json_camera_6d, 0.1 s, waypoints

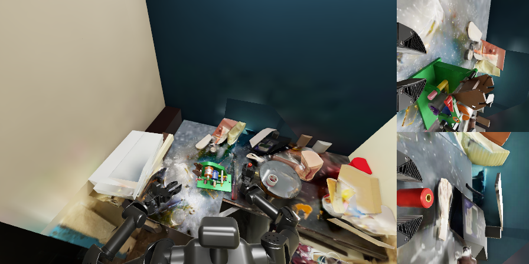R 443 298 1350, 41 -45 80, 91 29 -30, 51. L -142 374 1104, 64 -27 72, 77 27 -58, 37. Camera 1192, 0 -70 -71
{"right": {"position": [0.443, 0.298, 1.350], "rotation": [0.098, -0.846, -0.525, 0.908, 0.292, -0.301], "gripper": 0.051}, "left": {"position": [-0.142, 0.374, 1.104], "rotation": [0.034, -0.925, -0.378, 0.767, 0.267, -0.584], "gripper": 0.037}}

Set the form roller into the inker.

{"right": {"position": [0.441, 0.297, 1.350], "rotation": [0.098, -0.845, -0.526, 0.908, 0.292, -0.300], "gripper": 0.000}, "left": {"position": [-0.142, 0.374, 1.104], "rotation": [0.031, -0.926, -0.377, 0.769, 0.263, -0.582], "gripper": 0.037}}
